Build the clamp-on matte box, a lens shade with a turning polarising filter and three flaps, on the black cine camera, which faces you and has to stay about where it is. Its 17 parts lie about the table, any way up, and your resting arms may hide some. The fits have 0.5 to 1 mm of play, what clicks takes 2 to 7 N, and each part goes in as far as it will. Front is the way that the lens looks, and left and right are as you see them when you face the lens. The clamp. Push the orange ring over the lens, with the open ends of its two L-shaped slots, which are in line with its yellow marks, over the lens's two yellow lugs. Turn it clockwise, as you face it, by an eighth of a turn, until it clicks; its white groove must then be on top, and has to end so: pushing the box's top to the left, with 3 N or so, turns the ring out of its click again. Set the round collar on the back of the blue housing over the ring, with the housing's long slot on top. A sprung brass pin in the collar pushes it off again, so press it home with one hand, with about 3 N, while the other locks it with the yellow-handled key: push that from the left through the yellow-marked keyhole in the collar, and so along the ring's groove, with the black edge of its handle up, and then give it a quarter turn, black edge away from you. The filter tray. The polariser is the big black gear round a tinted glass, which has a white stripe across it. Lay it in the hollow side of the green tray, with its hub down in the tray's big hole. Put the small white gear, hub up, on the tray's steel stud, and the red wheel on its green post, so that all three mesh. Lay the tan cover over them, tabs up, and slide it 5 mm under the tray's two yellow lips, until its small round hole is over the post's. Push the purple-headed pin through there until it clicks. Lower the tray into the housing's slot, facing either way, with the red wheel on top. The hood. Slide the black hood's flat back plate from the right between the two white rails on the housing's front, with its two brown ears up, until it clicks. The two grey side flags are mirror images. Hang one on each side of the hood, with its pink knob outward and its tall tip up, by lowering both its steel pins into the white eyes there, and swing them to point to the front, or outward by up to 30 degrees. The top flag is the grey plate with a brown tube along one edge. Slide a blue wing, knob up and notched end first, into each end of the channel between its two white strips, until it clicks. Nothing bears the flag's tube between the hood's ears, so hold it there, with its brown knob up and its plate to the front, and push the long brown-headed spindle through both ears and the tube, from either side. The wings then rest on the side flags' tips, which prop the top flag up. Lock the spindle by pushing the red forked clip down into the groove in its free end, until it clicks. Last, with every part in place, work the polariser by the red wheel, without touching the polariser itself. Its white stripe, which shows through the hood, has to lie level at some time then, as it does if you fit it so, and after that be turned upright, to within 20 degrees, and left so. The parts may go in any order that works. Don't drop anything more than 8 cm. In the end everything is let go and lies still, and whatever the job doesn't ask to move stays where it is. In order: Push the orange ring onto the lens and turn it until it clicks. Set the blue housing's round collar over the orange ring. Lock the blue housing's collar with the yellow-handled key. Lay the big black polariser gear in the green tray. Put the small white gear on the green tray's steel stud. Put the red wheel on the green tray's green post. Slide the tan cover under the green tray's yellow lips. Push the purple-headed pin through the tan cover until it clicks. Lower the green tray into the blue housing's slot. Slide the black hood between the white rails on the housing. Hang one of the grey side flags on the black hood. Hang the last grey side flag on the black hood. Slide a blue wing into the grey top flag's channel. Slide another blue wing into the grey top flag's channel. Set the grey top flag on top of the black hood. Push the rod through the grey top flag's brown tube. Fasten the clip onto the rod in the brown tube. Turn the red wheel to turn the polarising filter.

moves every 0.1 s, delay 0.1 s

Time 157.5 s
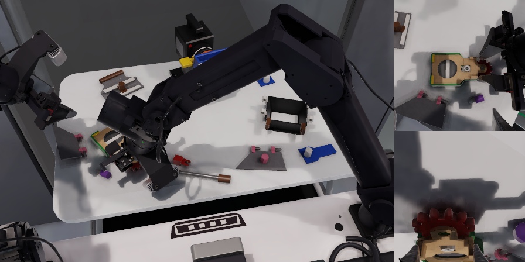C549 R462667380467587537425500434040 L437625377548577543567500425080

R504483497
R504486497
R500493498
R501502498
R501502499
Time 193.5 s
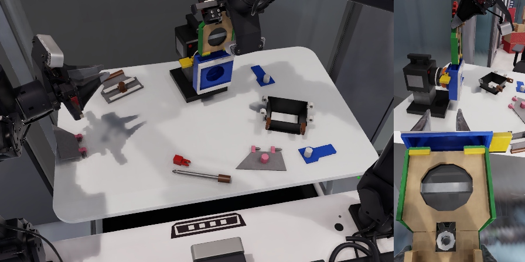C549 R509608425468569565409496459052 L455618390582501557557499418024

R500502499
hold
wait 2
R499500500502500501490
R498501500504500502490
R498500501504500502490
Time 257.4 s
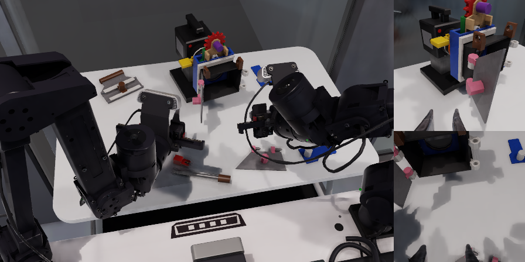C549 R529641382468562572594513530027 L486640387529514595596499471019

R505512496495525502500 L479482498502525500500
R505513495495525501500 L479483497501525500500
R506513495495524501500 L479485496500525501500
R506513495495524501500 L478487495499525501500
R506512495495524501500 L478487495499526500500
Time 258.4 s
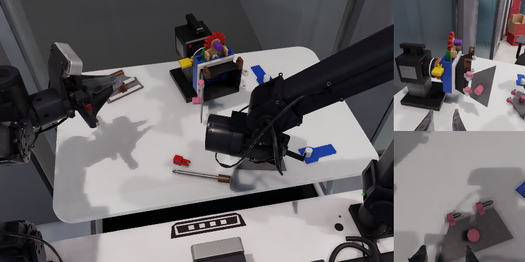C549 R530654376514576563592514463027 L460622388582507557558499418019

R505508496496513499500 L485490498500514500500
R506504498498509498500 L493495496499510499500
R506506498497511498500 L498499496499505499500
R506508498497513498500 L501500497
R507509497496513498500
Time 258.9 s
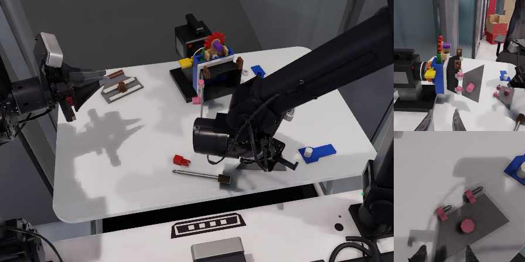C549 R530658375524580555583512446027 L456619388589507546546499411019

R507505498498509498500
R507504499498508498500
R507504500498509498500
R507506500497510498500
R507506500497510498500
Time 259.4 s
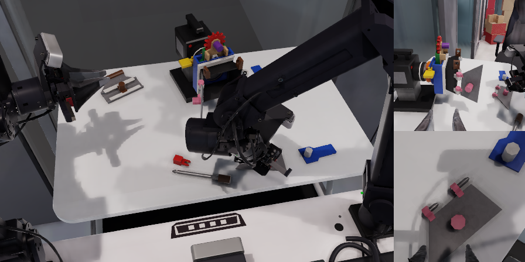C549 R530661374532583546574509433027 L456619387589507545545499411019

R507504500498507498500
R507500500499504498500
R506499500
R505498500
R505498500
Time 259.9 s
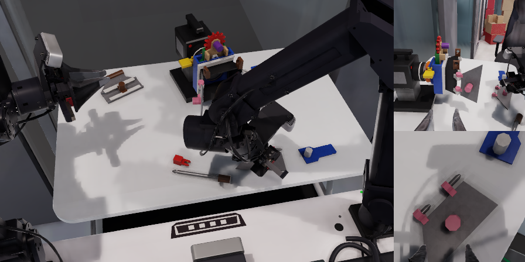C549 R531663374535584541568508427027 L456619387589507545545499411019

R506498500501500497500
R504499500
R503499501
R502499502
R502499501
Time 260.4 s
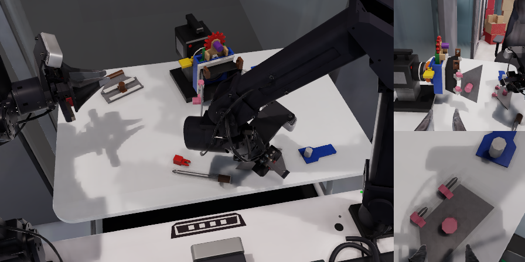C549 R532663374537583541568506427027 L456619387589507545545499411019

hold
hold
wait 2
R502507503
R505513506
R504515507
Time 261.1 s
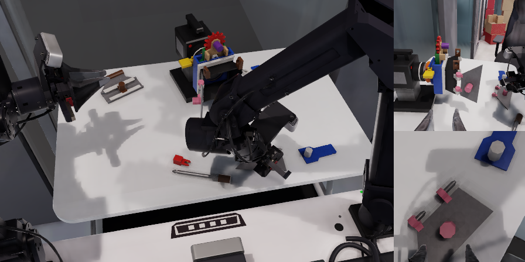C549 R533664375537583542568506427027 L456619387589507545545499411019

R501511506
R500509505
R501508504
R502508504
R501508504
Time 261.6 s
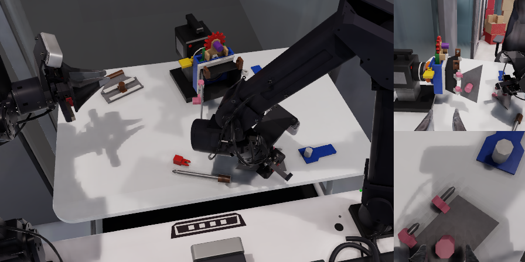C549 R535669377537583542568507427027 L456619387589507545545499411019

R500505503
R500505503
R501506504
R501506503
R499503502500499500479
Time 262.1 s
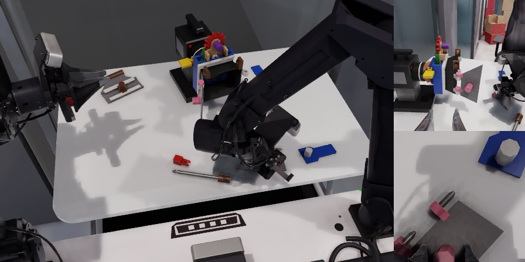C549 R536671378537583542568507427027 L456619387589507545545499411019

R499502501500499500479
R499501501500499500489
R499501501500499500493
R499501500500500500493
R499501500500500501493
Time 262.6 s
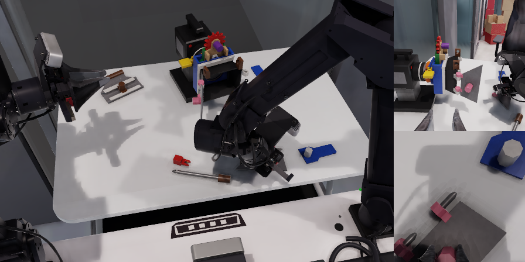C549 R536671378537583542568507427014 L456619387589507545545499411019

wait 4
R499491500498499504490
R499482501497497508490
R498479504495494513490
R499482505494492515490
R497484507493491517490
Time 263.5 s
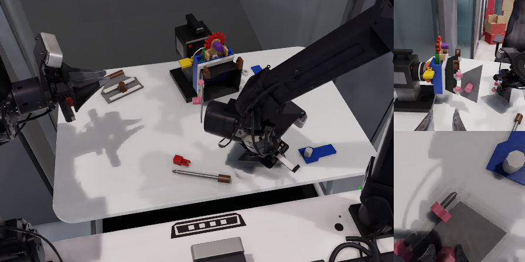C549 R536666380525588541570513430014 L456619387589507545545499411019

R496485508493490518490
R495486509493490519490
R495486509493489519490
R494485510493489519490
R493485510494489519490
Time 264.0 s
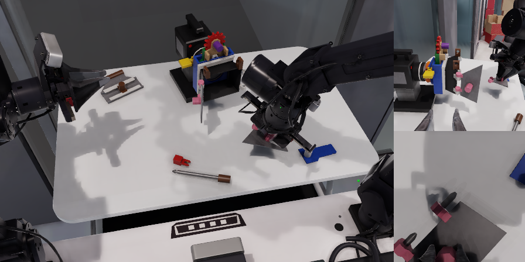C549 R537659385494595532572526435014 L456619387589507545545499411019

R493485510494489520490
R493484511494489520490
R492483511494489520490
R491482512495488521490
R492483510494488521490
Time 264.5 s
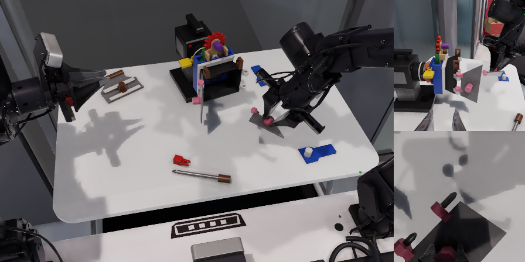C549 R536653391464591519569540440014 L456619387589507545545499411019

R493482510494488521490
R493482510495489521490
R493482510495489521490
R492481511495489522490
R492480511495489523490
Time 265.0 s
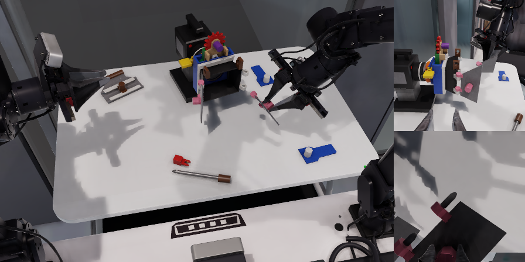C549 R536647397437578503563554444014 L456619387589507545545499411019

R493481511494490523490
R493481511494490523490
R493483510495491521490
R493484508496493519490
R494485507497495516490
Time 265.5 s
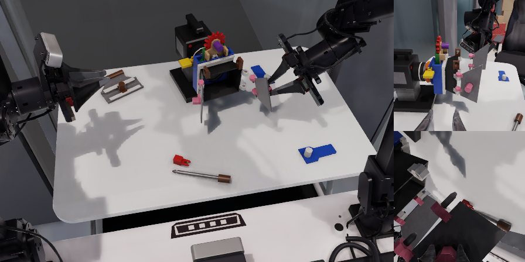C549 R535643404418556487553565446014 L456619387589507545545499411019

R495487504498497512490
R495490504498497511490
R495492506498497512490
R495494507497497513490
R494493507497498513490
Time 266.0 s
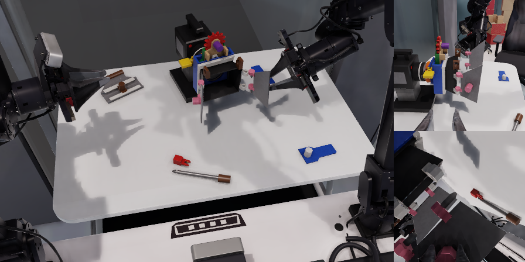C549 R534642406413544478548569446014 L456619387589507545545499411019

R495492505498499511490
R496491503499500508490
R497490502500501505490
R497491502500502504490
R497491503500502504490
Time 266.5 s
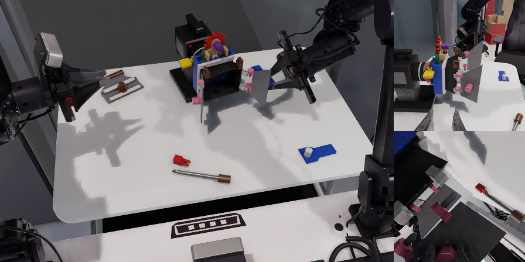C549 R533643407411537474545571446014 L456619387589507545545499411019

R497491503500502504490
R497493502500501503490
R498496501
R499497500
hold
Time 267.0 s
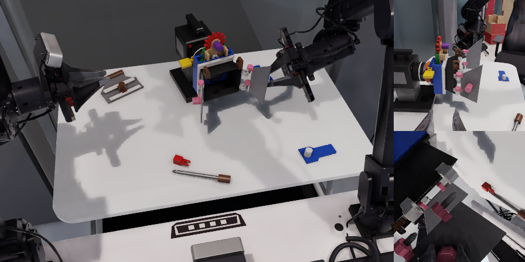C549 R532641408409534476542573445014 L456619387589507545545499411019

hold
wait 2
R499499503
R498499506500498500490
R498500506
R499502504499498500490
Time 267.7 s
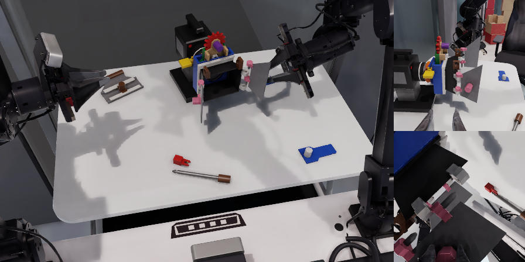C549 R532639410409534475542574447014 L456619387589507545545499411019

R499502505500497500490
R499502504
R499503501
R500503499
R500503499
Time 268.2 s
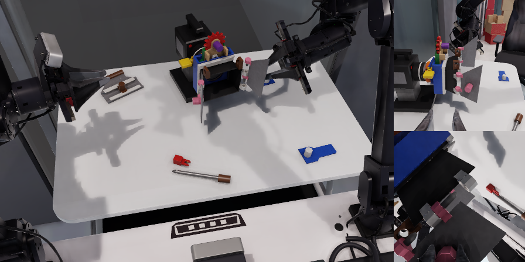C549 R531639412409533473542574448014 L456619387589507545545499411019

R500503499
R500503499
R500503500
R501502500
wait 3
R500502500
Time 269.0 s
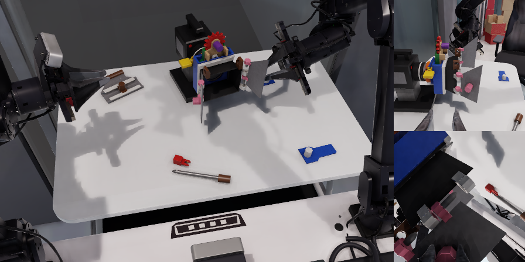C549 R531640412410533473543574448014 L456619387589507545545499411019

R500503500
R501503500
R501503500
R500504500
R500504500
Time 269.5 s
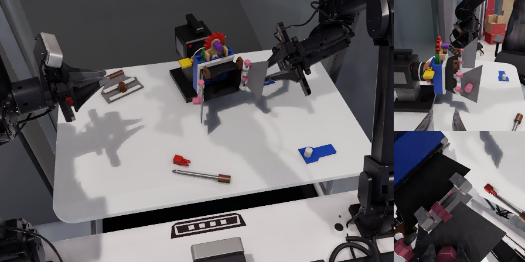C549 R531640412410533472543573448014 L456619387589507545545499411019

R500504501
R500504501
R500504501
R501503500
R501503499
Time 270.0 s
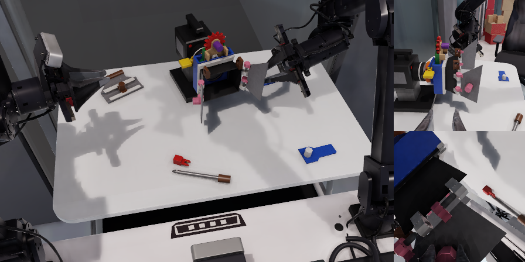C549 R531642412410533472543574448014 L456619387589507545545499411019

R501504499
R500504499
R499504500
R499504500
R500504501
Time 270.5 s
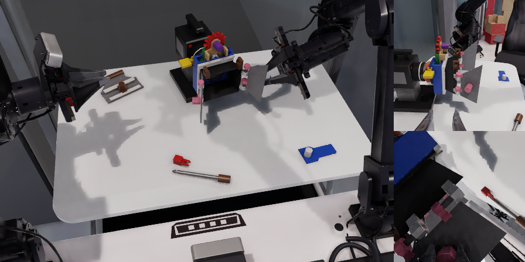C549 R531643412410533473543574448014 L456619387589507545545499411019

R500504501
R500504501
R500504501
R500504500
R501504500
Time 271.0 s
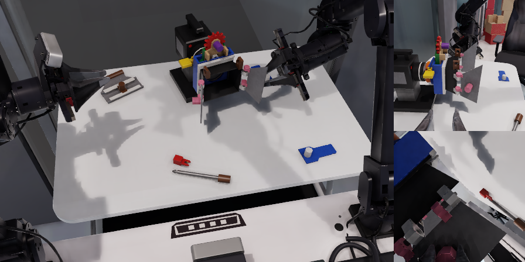C549 R531645412410533473543574448014 L456619387589507545545499411019

R500504500
R500503500
R500502500
hold
hold
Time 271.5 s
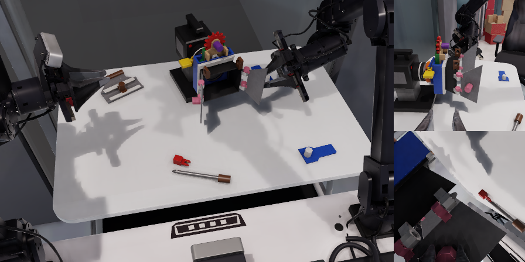C549 R531645412410533473543574448014 L456619387589507545545499411019

hold
hold
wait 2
R500501500500499500514
R500501500500499500510
R515498499500499499507 L499507509496499507500
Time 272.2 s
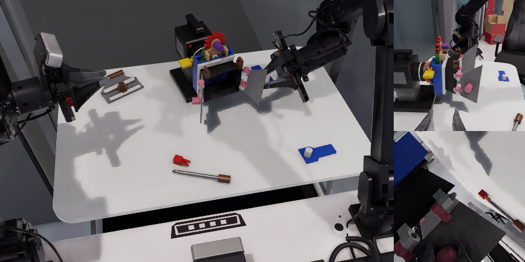C549 R531646412410533472543574448020 L456619387589507545545499411019

R529494498 L499513519492498513500
R528502485 L499519519490497515509
R517512471 L499522514491498514509
R509516465 L499519513493498513505
R506509479503499500500 L500513508495499509500
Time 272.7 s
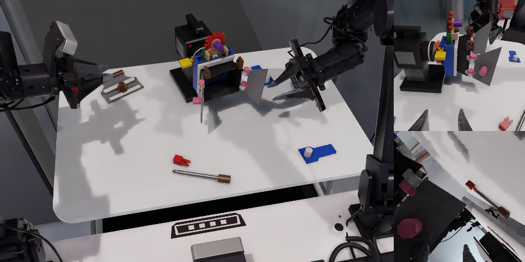C549 R540648404410533471544572446024 L455624395585527546548498412027

R505507488505503494500 L499514512494498511500
R503508488506506489500 L499517519491498515500
R503508492505508484500 L498521522490497518500
R503508496505510482500 L498523521489497519500
R502507498505511481500 L497523521489497519500
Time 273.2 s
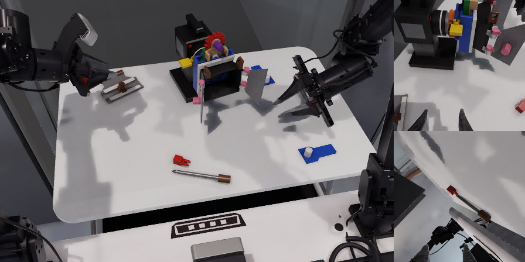C549 R542652396414547480550569448024 L455630404575550544551499414027

R502507499504511481500 L497522521489497519500
R502507500504512481500 L497522520489497519500
R503507499505512481500 L497522519489497519500
R503506499505512481500 L496523519489497519500
R504506500505512481500 L496523519489496519500
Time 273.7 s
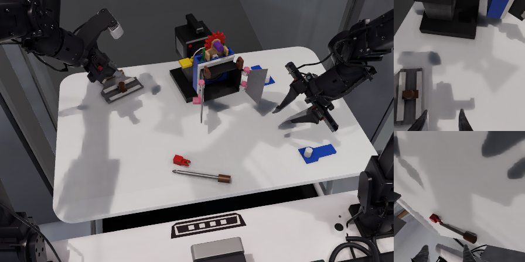C549 R542654393431572497561556444024 L454639415554576536554501416027

R504506500505512481500 L496522518488496519500
R504506500506512481500 L496521518488496519500
R505505500506513481500 L495522517488496519500
R505504500506513481500 L494523516488496519500
R505504500506513481500 L495523514488496519500
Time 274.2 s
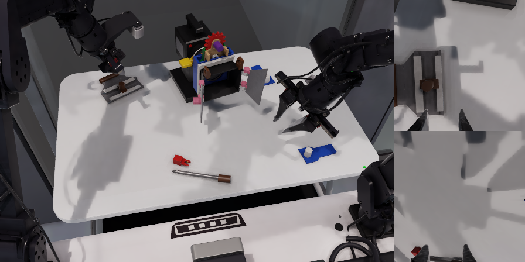C549 R543657390456589512566541438024 L453648427527593524556505417027

R506504500506513481500 L495522514488496519500
R506504501507513481500 L494524511488496519500
R507503500507513481500 L493525508488496520500
R507503499506514481500 L494517501491497513500
R508503499506514480500 L495507494495498506500
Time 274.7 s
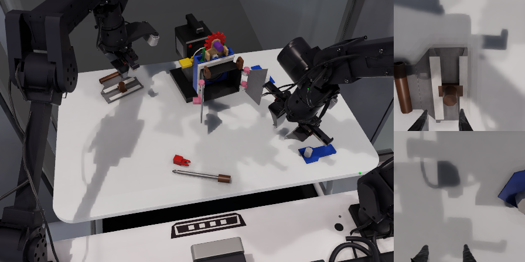C549 R544660387487596524566527430024 L452659435498600509558508419027

R507502500507513481500 L496499495498498502500
R508501499508513481500 L497498498
R507501499508513480500 L497497499
R508501499508513480500 L498498499
R508501499508513480500 L498499499
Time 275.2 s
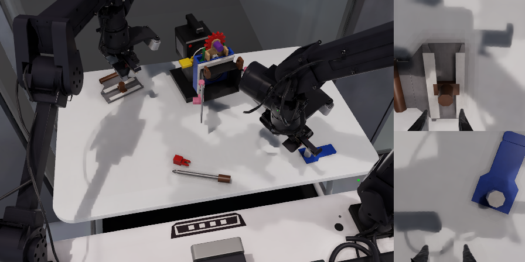C549 R546662384521593530560512421024 L452660434496600506558507419027

R508500499508512481500 L498500499
R509499499509512480500
R509499498509511480500
R509499498508511480500
R509499498508510480500
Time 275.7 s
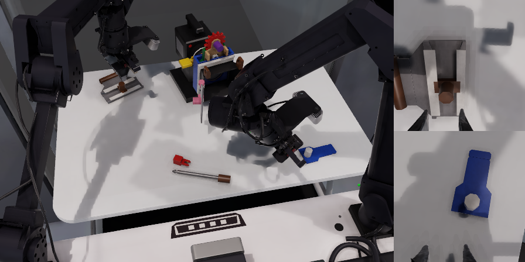C549 R548664382553579531547503412024 L451660434495600506559507420027

R510499499508510480500
R510498499508510480500
R508496501506506486500
R508496501505503490500
R508498502504502490500
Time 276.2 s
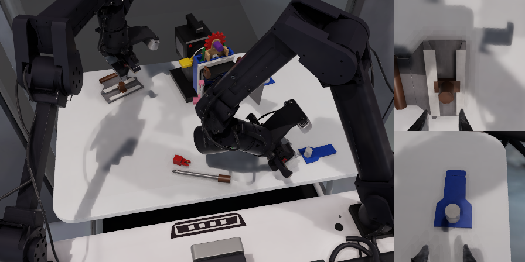C549 R551666380575560526534499406024 L451660434495600505559507419027

R508500502504503489500
R507498502503502491500
R505496503503500494500
R503495503502499496500
R503496503501499497500
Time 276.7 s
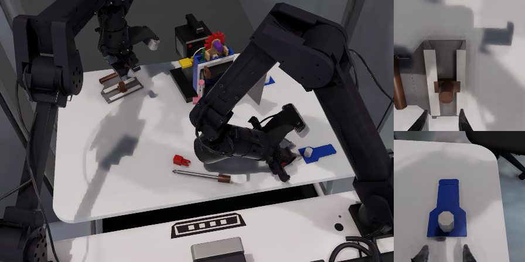C549 R553667379582552524529500404024 L451660434495600506559507420027

R503496503501499497500
R502496503501498497500
R501497503
R501498502
hold
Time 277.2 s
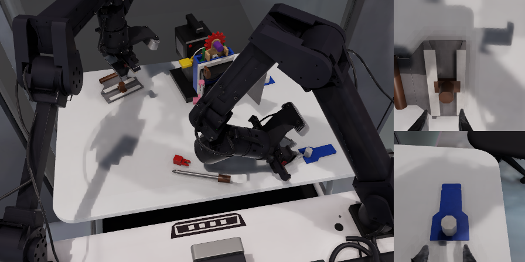C549 R553666380583550526530500405024 L451660434495600506559507420027

hold
hold
R507505502 L500509500
R513508504 L500515500
R512510505 L500516501
R506508504 L500509504502501499500
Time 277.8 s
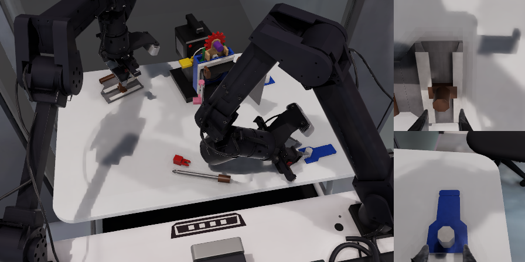C549 R557668381584549525529500404024 L451664433495600504559506419027

R505507504 L500507504
R505506504 L500506503
R505506504 L501506502
R505505503 L501506502
R502504502 L501503502
